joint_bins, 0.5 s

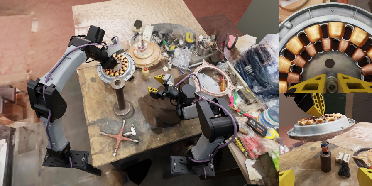R joints 13 102 31 74 -48 2, 356 -101 170, 48 88 4, 88 -48 2, 67. L joints -19 113 112 -58 20 32, 445 103 209, 34 -47 -81, -83 -56 -2, 11. Camera -112 -40 874, 50 1 -87, 5 -100 2

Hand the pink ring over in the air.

128 128 128 128 128 128 183 126 130 130 126 127 126 0
